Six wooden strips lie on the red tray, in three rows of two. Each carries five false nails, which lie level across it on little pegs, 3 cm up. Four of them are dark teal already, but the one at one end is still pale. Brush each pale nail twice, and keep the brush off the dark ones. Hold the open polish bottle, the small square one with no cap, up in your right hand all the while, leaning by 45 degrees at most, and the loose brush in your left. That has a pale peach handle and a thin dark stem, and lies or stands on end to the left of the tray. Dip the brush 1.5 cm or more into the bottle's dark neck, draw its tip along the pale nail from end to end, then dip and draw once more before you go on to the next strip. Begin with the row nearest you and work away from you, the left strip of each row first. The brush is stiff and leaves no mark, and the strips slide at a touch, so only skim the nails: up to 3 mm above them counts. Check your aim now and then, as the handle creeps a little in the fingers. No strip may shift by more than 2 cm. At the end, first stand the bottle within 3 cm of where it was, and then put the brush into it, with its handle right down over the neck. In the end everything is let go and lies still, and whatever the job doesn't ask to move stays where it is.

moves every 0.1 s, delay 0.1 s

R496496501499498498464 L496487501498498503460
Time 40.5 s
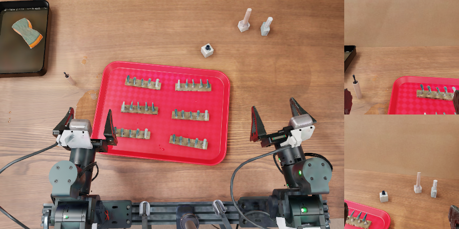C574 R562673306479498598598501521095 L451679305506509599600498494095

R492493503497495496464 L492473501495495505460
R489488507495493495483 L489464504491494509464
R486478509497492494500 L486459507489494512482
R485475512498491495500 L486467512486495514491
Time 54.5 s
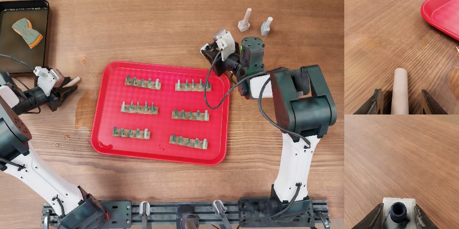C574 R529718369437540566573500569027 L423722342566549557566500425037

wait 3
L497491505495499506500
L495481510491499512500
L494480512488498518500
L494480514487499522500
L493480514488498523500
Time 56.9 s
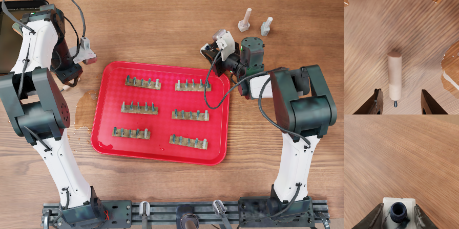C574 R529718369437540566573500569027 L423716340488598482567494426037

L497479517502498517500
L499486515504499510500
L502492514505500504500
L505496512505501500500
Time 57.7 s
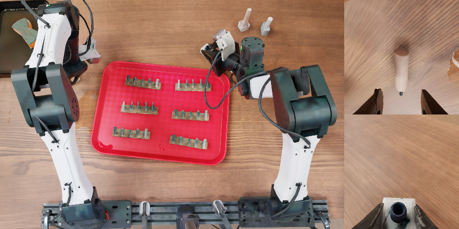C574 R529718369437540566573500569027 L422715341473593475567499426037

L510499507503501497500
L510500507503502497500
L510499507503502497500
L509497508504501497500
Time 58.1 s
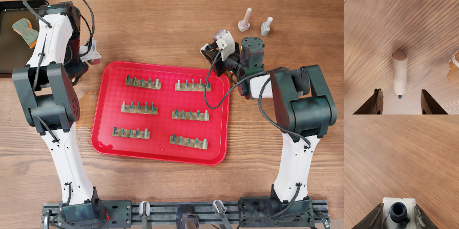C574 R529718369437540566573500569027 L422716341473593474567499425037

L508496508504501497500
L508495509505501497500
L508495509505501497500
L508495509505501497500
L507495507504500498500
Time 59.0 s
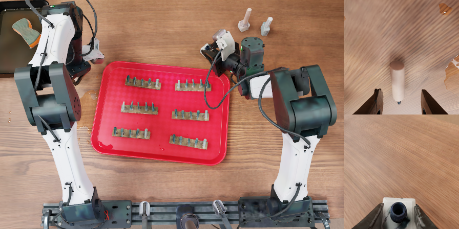C574 R529718369437540566573500569027 L424717342474593475566498425037

L500494502
L500494502
L500494502
L500494502
L499496502
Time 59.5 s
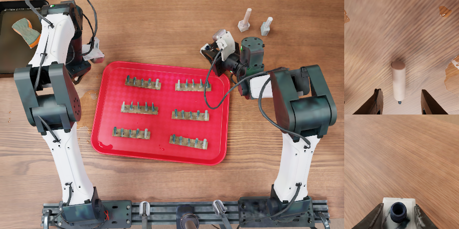C574 R529718369437540566573500569027 L424716342474594476566499424037

L499498501
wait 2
L492502500500499501500
L485505499500499502500
L485505498
L492509497
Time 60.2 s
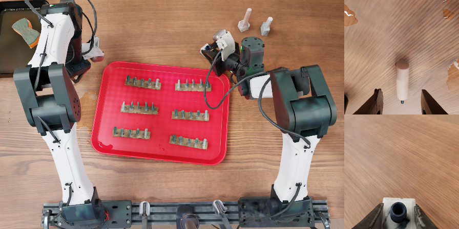C574 R529718369437540566573500569027 L424716344474594479565501424037

L497512495497501500500
L501514495497502500500
L501514493496502500500
L499515492496501500500
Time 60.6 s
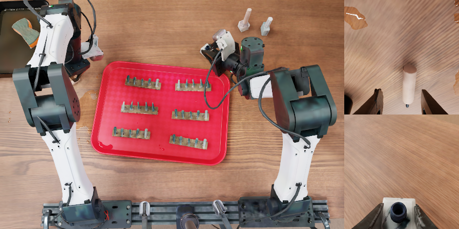C574 R529718369437540566573500569027 L423717345474595481565503424037

L499516492496501500500
L499517491495501500500
L499517491495501500500
L499519492495500500500
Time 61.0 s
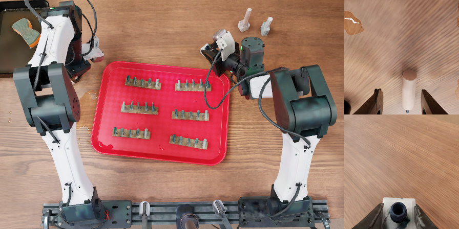C574 R529718369437540566573500569027 L423719345474595481565503424037

L499518491495500500500
L499517490495500500500
L499516489494500500500
L499515490495500500500
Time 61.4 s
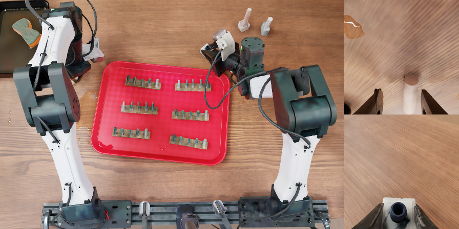C574 R529718369437541566573500569027 L423720345474595482565503424037

L499514491495500500500
L499514491495500500500
L499511492495500500500
L499511493496500500500
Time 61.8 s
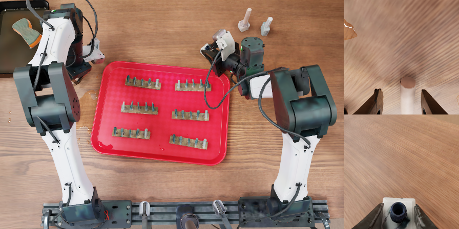C574 R529718369437541566573500569027 L423721344474595481565503424037

L498509495496500500500
L498507496
L499503499
hold
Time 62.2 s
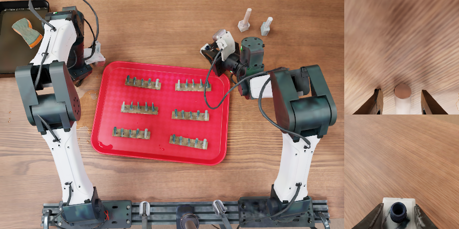C574 R529718369437541566573500569027 L424723343474594478565500424037

hold
hold
hold
hold
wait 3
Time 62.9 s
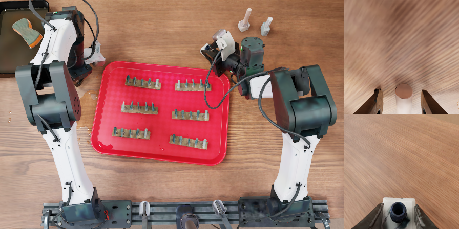C574 R529718369437541566573500569027 L423723343473594478564501424037

L500501500500500500463
L500501500500500500463
L501501499500500499487
L502501499500500499488
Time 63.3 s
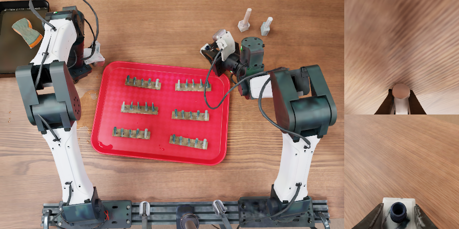C574 R529718369437541566573500569027 L423723343472594478564501423013

L502501499500500499488
L502501499500500499488
L502501498
L502501498
L502501498
L501501498
L501501498
L502501498
L502501498
L502501498
R502478504503501501490 L499481501502499499490
R504457507505502502490 L497461504504498499490
R499433503508500502490 L509447503506501493490
R494416499511498502490 L519436507510503489490
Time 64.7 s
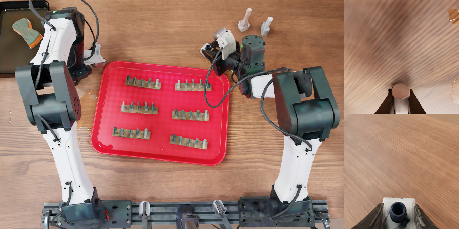C574 R529714369437542566573501568027 L424721341474593474564496423013

R487434486508495502490 L525443501510504486490
R481459474504492502490 L527452499511504484490
R478484464498490501490 L528463493508504483490
R484494472498492500490 L522474491505504487490
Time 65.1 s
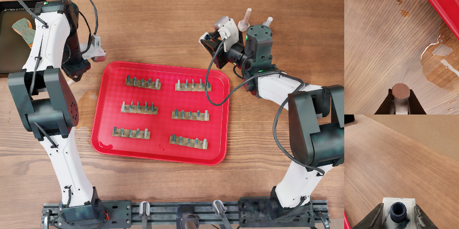C574 R525696363434537565570499572027 L430710339487597478561491422013

R483492474501491501490 L523475493506504487490
R480492472502490502490 L525473495509505487490
R476495465501488502490 L528468497511505485490
R475492463502487503490 L530466497512506483490
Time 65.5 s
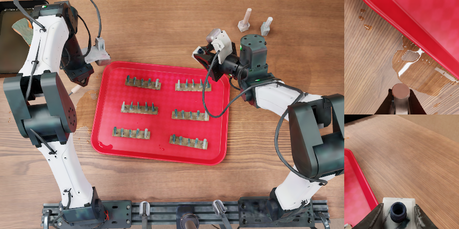C574 R520698353429541557564504577027 L436708335501597478557481420013

R476489462504486503490 L532467496512506483490
R477487462504486503490 L532468494511506482490
R479488461504486503490 L533468493511506482490
R481489460504487503490 L533468494512506482490
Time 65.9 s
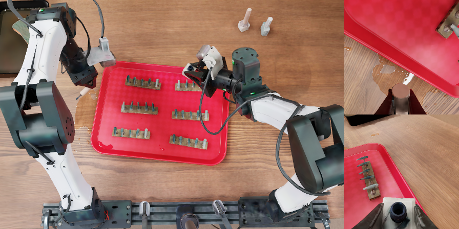C574 R512698339421540546553507584027 L445703331516597482550476417013

R483490459503487503490 L533468493512506482490
R488491473503490503490 L525472497511504487490
R490492473503490503490 L525472496511504487490
R490496467501489502490 L527472494512505486490
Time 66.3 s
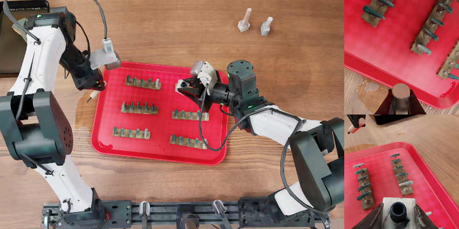C574 R508697327416539537544509589027 L452699328531594486543473414013

R488496460501488502490 L529470492512505484490
R488496460502487503490 L534465489515506481490
R490497461502487503490 L539463487516506478490
R493496474503490503490 L531467490513505483490
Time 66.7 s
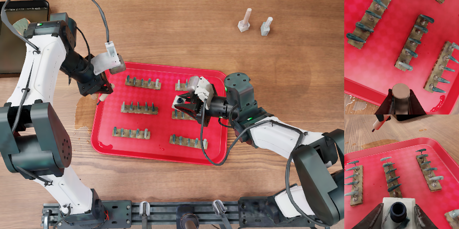C574 R505698316412539528535512593027 L459696324542590490537473411013

R494496477503491503490 L532466490514505481490
R495499477502492502490 L534466487515506479490
R495501475502491502490 L539463481517506476490
R496501478502492502490 L541459480519506475490
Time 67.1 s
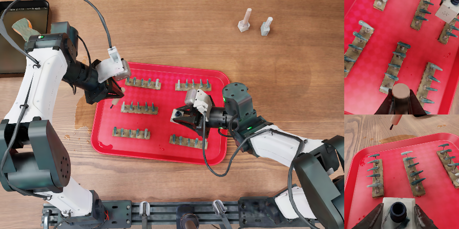C574 R504700306410539519527515595027 L469690319560580497527476407013

R496500482502493503490 L541459478518506474490
R497499484502494503490 L540460477516505473490
R497501487501494502490 L539462475515505473490
R498503488501495501490 L538463473514505473490
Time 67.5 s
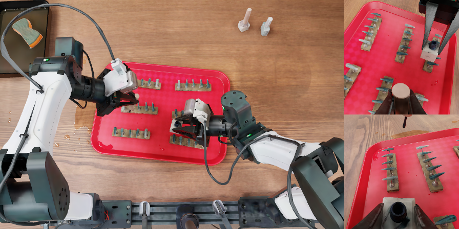C574 R503702301409539514522516596027 L479684313575566504519485403013

R495501494502494501490 L534466474512505476490
R493500499502494501490 L530469474509505478490
R493500501502495501490 L525474478506504482490
R493499503502496501490 L522478480504504485490
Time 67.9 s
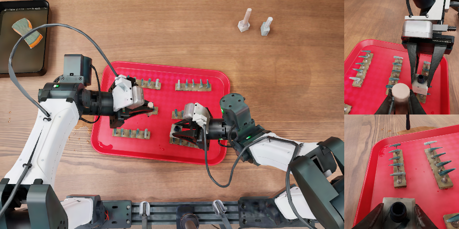C574 R503704298409540510519518597027 L490678305589545508510498401013

R493498504502496501490 L519481484502503488490
R493498504502496501490 L516483486500502490490
R493497504503497501490 L513486490499501493490
R494496504503497502490 L511488492499500496490
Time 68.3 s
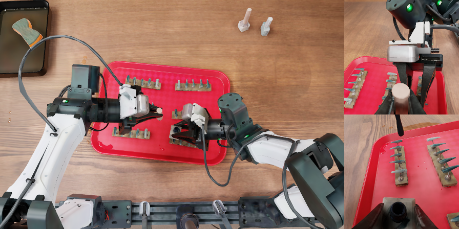C574 R503705297409541508517519597027 L495677301593536507507501400013

R495495505503497502490 L509491494500501496490
R495495505503498502490 L508493495500503496490
R495494506504498502490 L505493496501503496490
R495495506503498502490 L504494497500503497490
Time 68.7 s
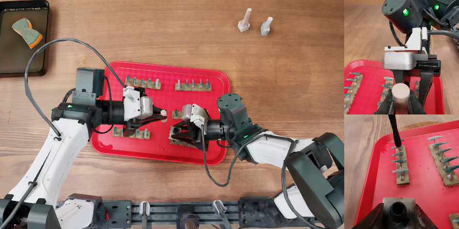C574 R502706297409541508517520597027 L497678300594534505506499400013

R496495505503498502490 L504495497500502497490
R497497503 L504495497500502498490
R499498501 L504496497
L503494497
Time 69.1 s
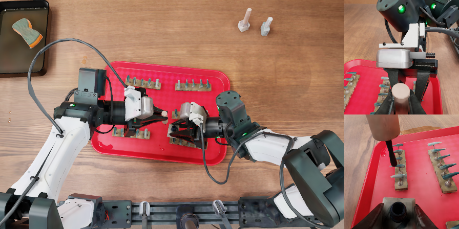C574 R501705298408539507515517597027 L498679300594533504505497400013

L503493497
L503492498502501498490
L503491498502501498490
L503491498
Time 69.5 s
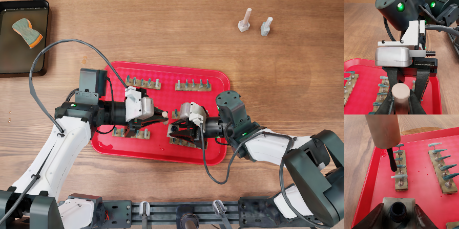C574 R501705298408539507514517597027 L498680300594533503505497400013

L503491498
L502491499
L501492499
L500493500
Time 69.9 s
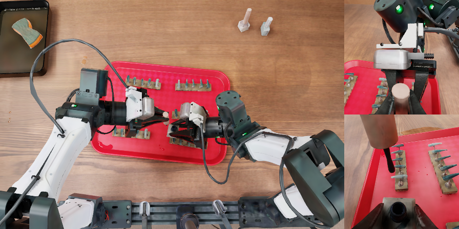C574 R501704298408539507514517597027 L499679300595533503504496400013

L500495500
L500497500
L500498501
hold
